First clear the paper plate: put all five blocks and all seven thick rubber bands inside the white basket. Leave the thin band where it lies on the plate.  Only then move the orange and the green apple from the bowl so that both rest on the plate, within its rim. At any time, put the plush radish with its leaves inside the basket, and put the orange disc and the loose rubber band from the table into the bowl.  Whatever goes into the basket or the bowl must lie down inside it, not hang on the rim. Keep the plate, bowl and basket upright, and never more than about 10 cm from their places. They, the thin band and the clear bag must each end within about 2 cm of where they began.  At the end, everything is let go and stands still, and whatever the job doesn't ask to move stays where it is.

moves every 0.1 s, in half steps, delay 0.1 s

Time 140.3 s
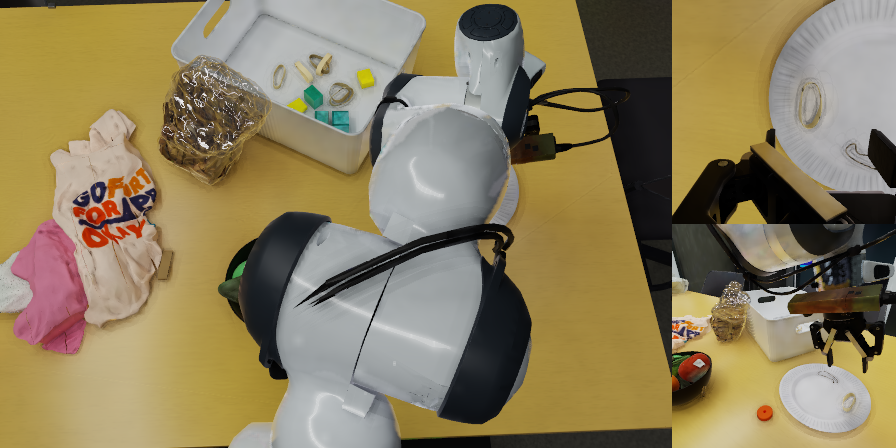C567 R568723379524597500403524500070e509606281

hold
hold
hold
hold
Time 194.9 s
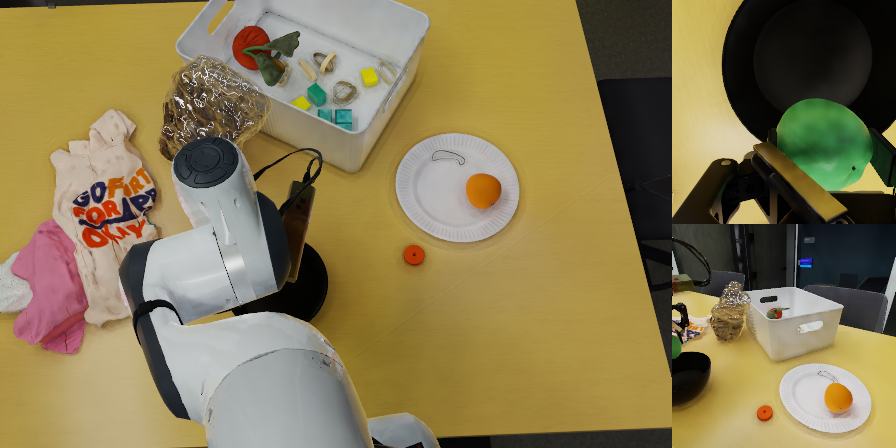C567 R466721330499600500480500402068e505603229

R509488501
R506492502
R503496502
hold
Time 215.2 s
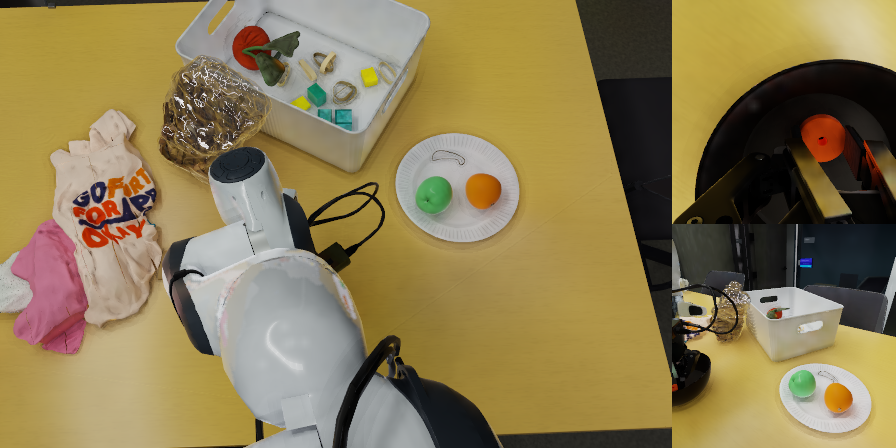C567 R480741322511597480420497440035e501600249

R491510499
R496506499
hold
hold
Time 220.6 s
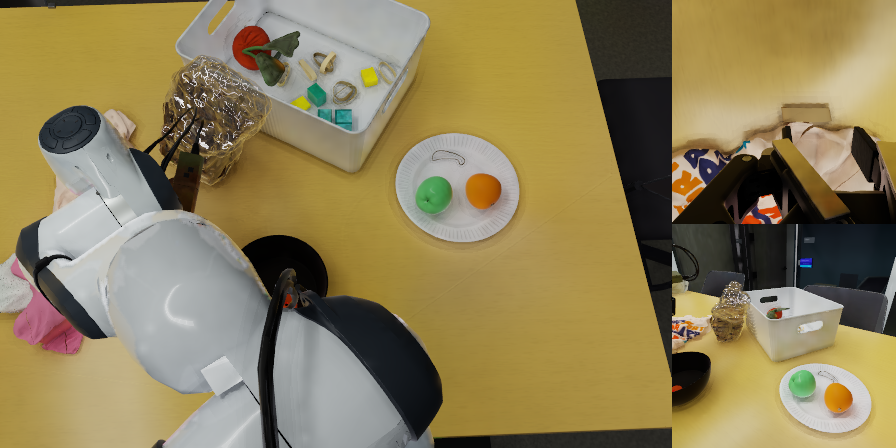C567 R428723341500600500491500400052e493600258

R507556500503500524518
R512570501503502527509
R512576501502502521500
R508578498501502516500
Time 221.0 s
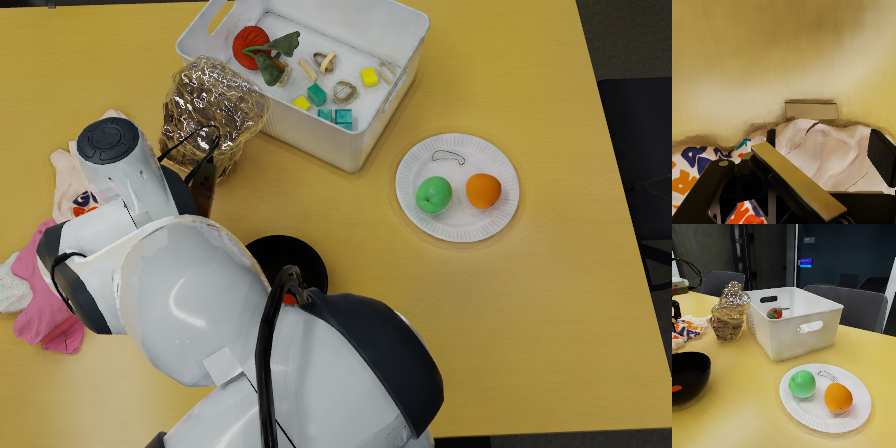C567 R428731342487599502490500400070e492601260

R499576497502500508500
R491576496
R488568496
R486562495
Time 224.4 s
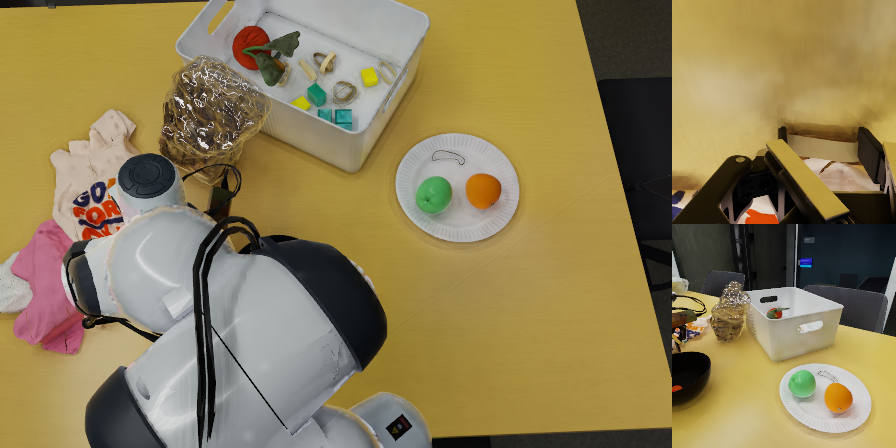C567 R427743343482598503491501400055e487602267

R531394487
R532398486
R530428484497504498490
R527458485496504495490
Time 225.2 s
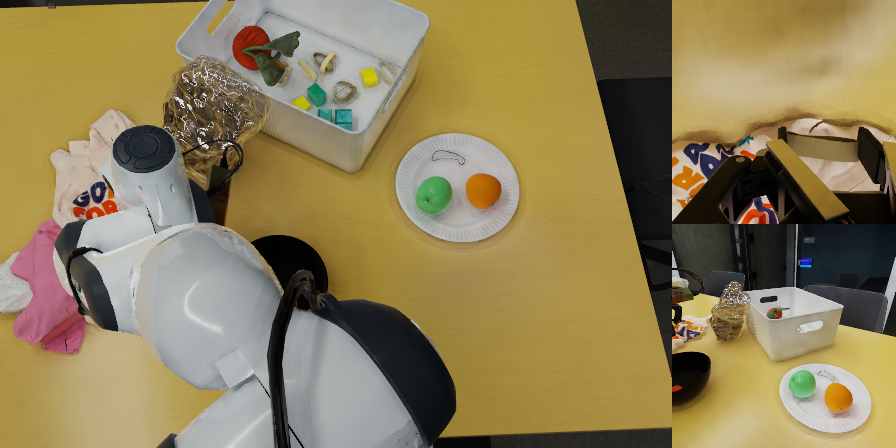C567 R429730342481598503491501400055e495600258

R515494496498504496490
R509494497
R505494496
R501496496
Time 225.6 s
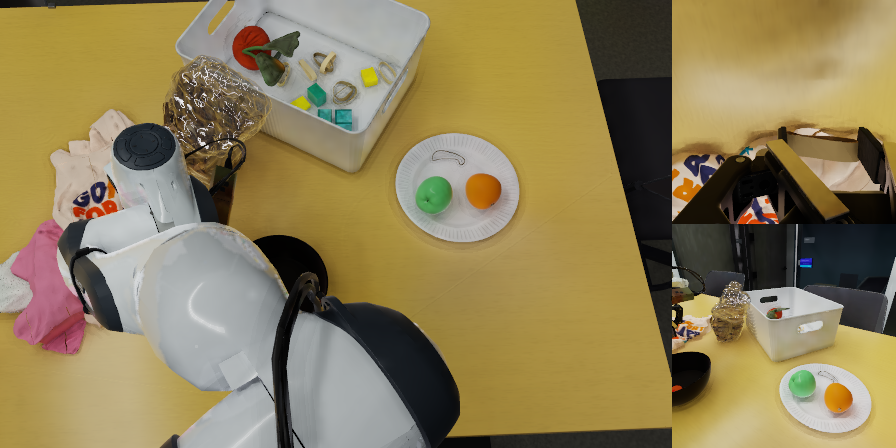C567 R431729341483599502490500401055e495600257

hold
hold
hold
hold
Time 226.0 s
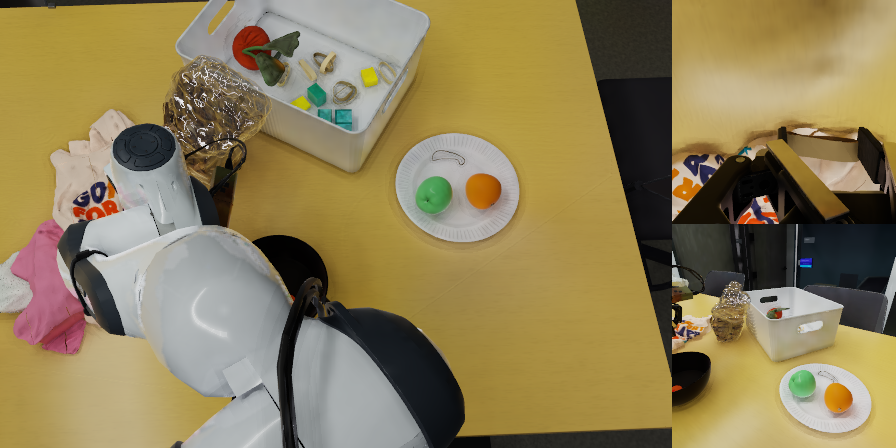C567 R432729341483599502490500401055e496600256

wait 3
R513478499
R525456495
R570446480
R609440469
R648458454500504500490
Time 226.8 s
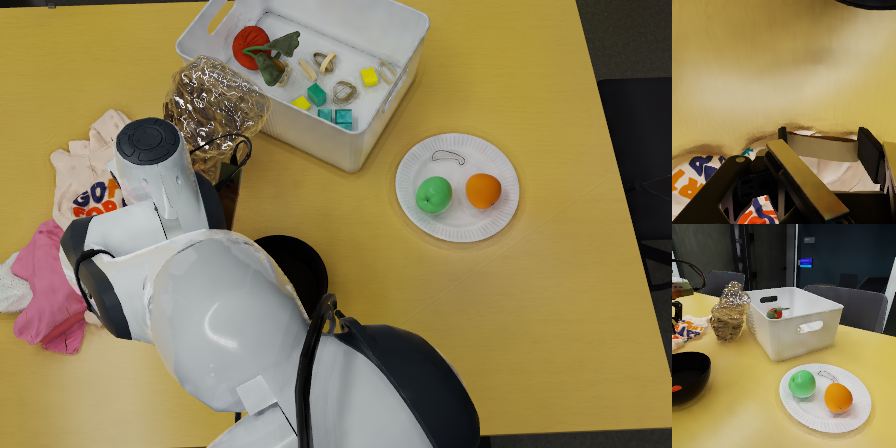C567 R441723340484599501488499401055e501600248

R670474445500508500490
R665506441497532493490
R651532439495552489490
R617562450494568484490
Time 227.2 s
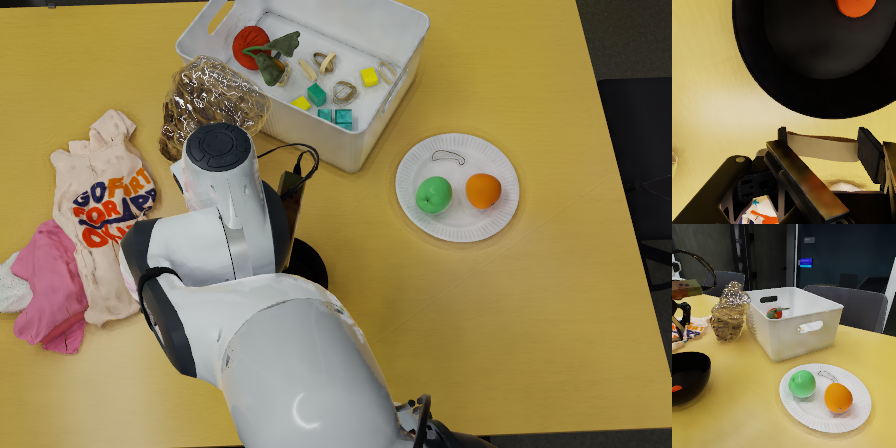C567 R463723334488599502474498403055e507602237

R588582461493574483490
R552586478496564485490
R528584495499552487490
R513572506500536490490
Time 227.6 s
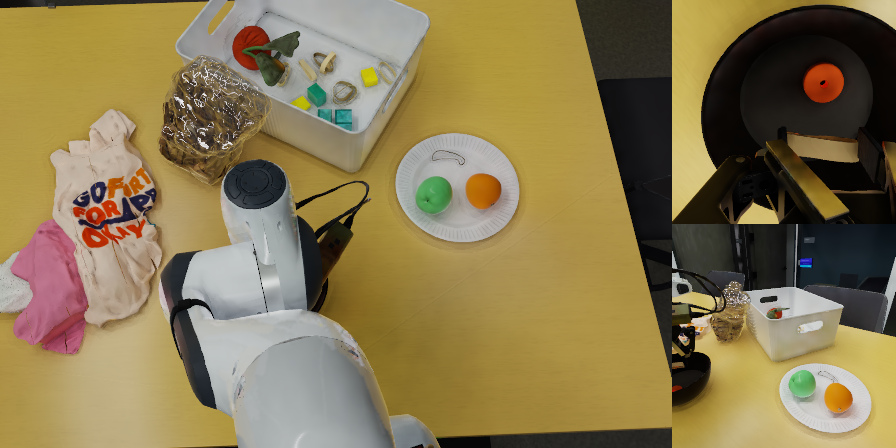C567 R475734327497600500443498418055e504602233

R504562512499526494490
R500550514499518497490
R499540516501512498490
R496528517501508498490
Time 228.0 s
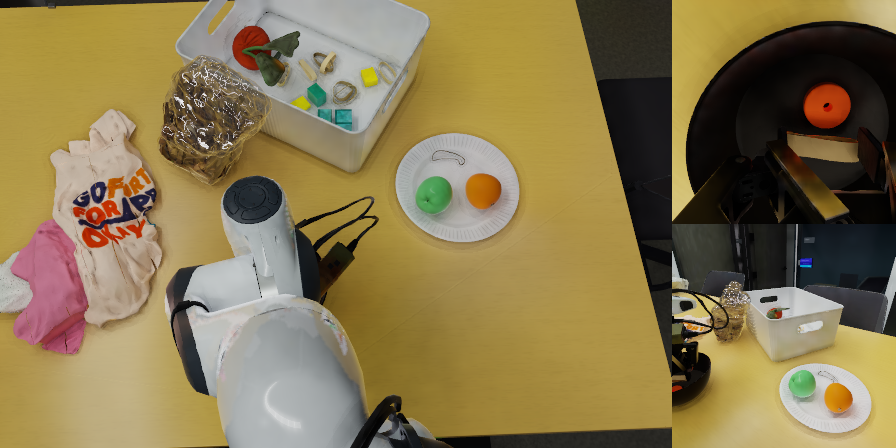C567 R476741327500600499434499425055e501601240

R494518515
R494510515
R495506518
R495504518
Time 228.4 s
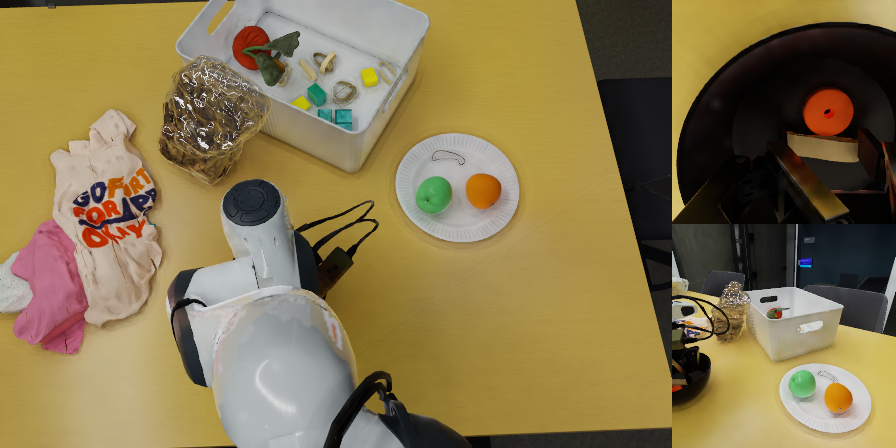C567 R476743326501600498433499426055e500600243

R495504518
R496504517
R496504512
R497502508
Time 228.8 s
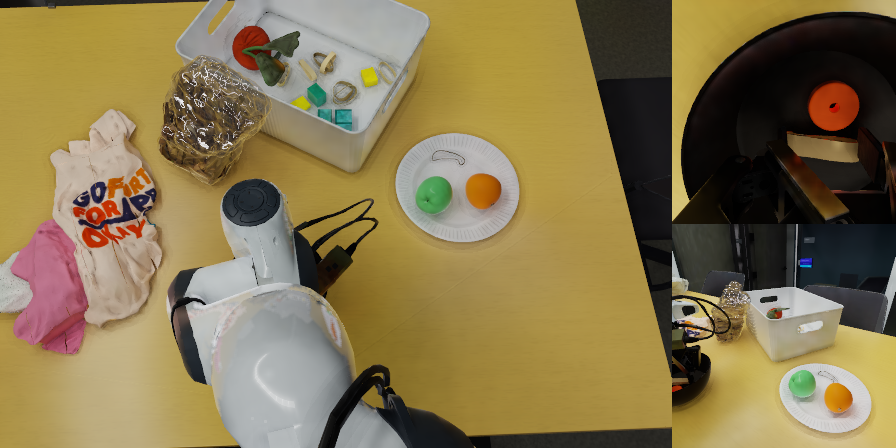C567 R476743328500600500433500426055e499600244

hold
hold
hold
hold
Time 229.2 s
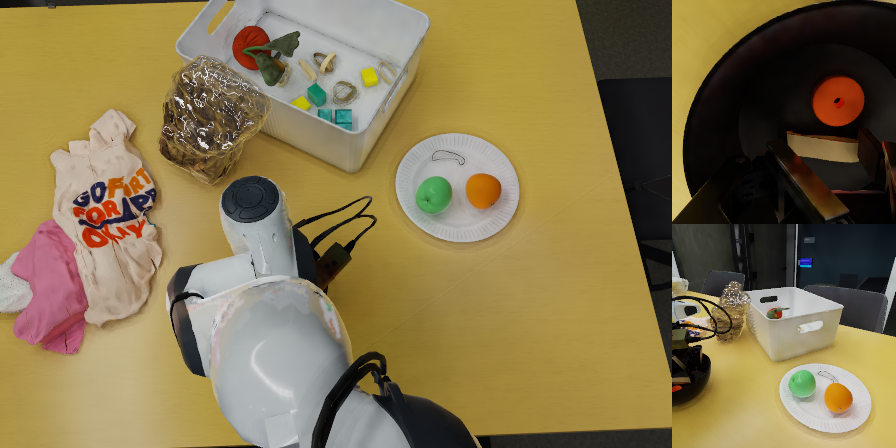C567 R475743329500600499433500426055e499600245

hold
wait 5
R501498498502500501514
R501498498502500501510
R501498498502500501510
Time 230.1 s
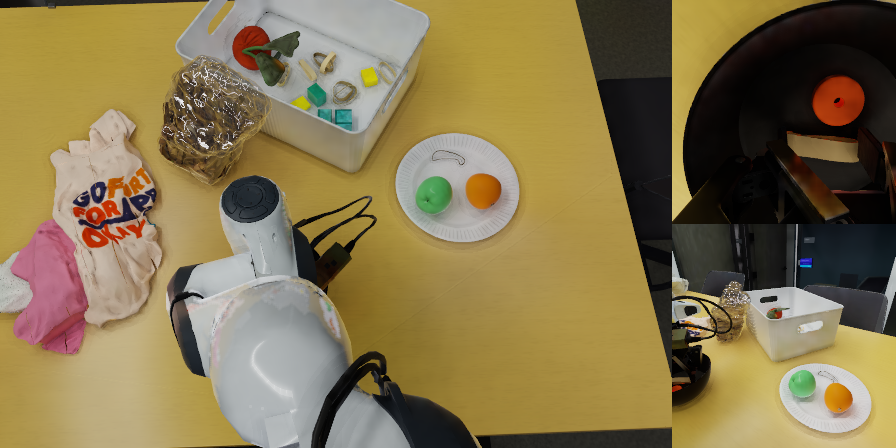C567 R475743329500600499433500426061e499600245

hold
R502500497
R501500496
R501502496
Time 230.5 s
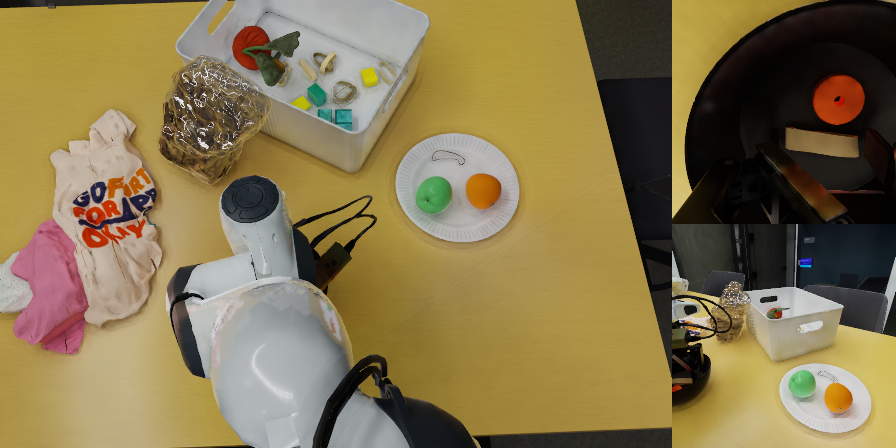C567 R475743329500600500433500426065e499600245

hold
hold
hold
hold
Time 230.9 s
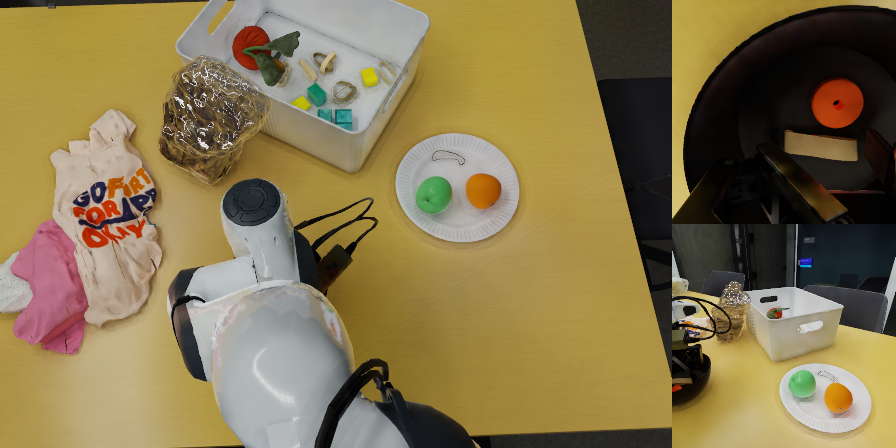C567 R476743329500600501433500426065e500600242

R499474502
R497448501
R498406499
R498370496
R499352497
R501348496
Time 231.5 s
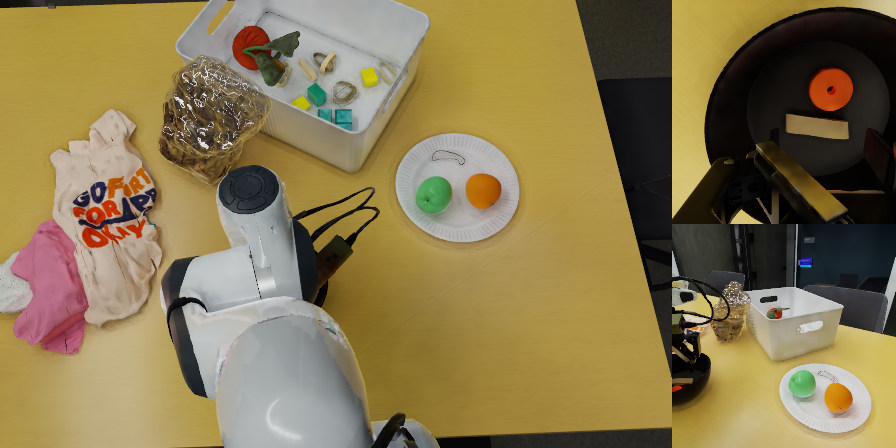C567 R475727330499600501432500426065e503603230

R503368492
R504390491
R504430491495498497500
R505462493493498495500
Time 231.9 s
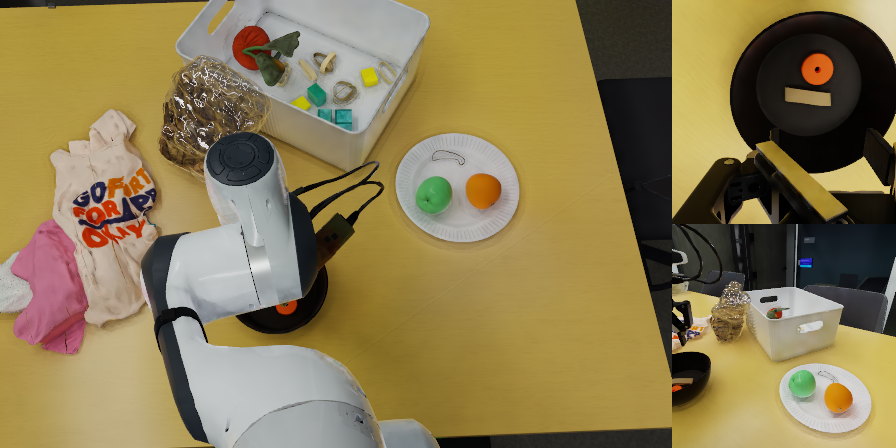C567 R475712329498600503432501426065e506607219

R505484493493498495500
R503492495492498497500
R503494495492498497500
R502494497492498497500
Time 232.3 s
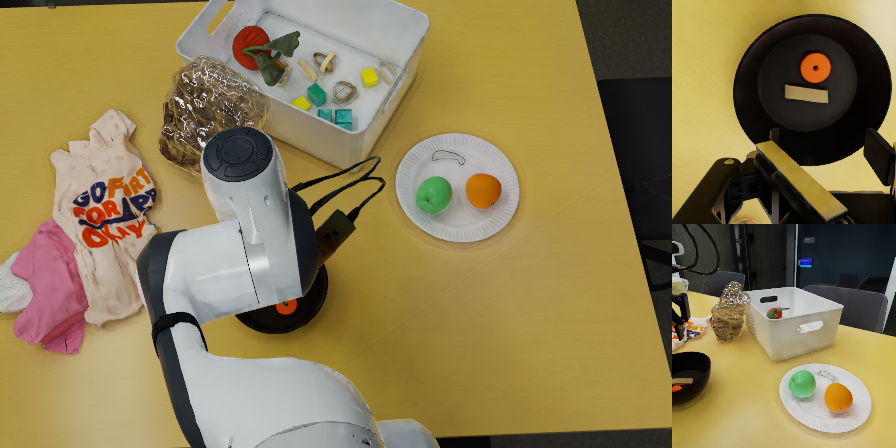C567 R475712329499600503433501426065e507608217

R501494498493498495500
R499496502
hold
R498502503
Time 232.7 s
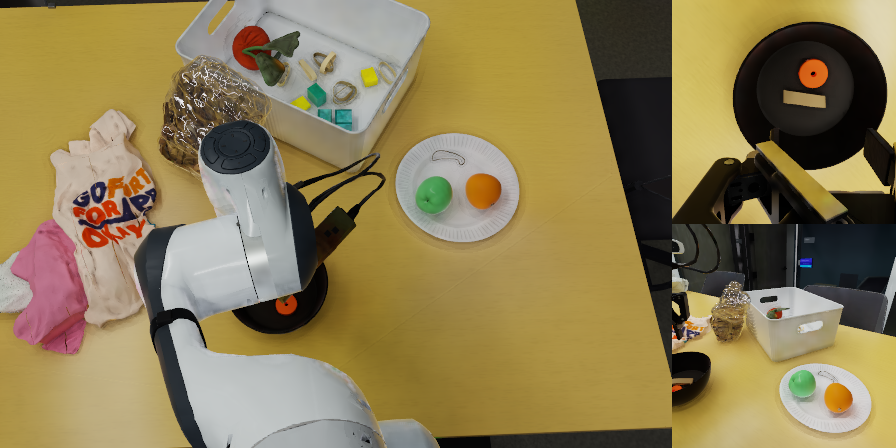C567 R476710328500600500433500426065e506607218

hold
hold
hold
hold
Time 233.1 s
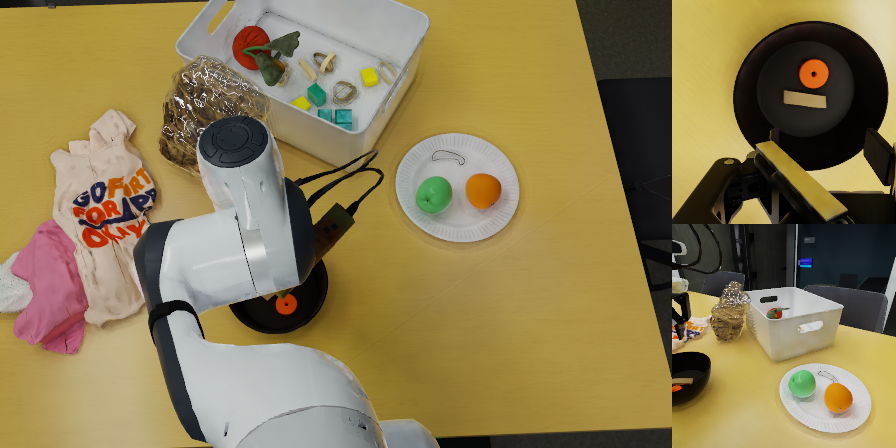C567 R476711329501600499433500426065e506607219

hold
hold
hold
hold
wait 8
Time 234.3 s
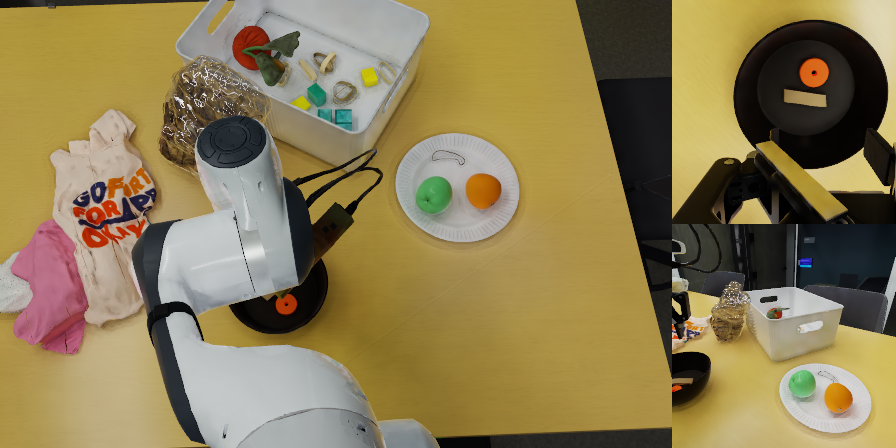C567 R476710329501600500433500425065e506607219

hold
hold
hold
hold
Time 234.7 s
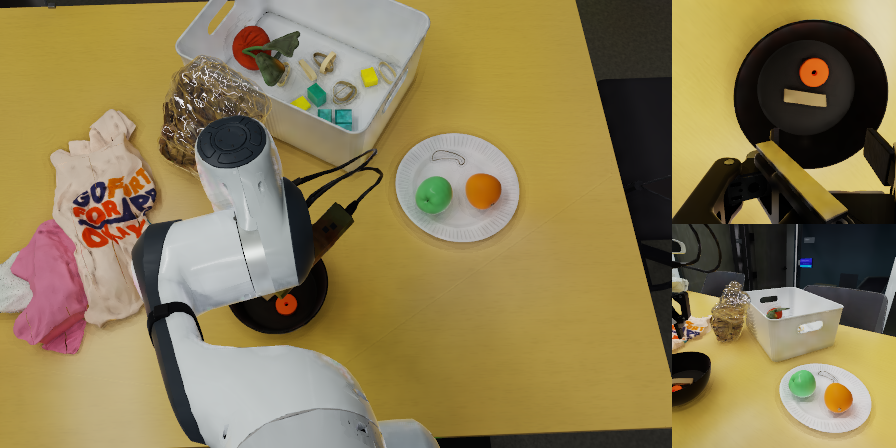C567 R476710329501600500433500425065e506607219

done
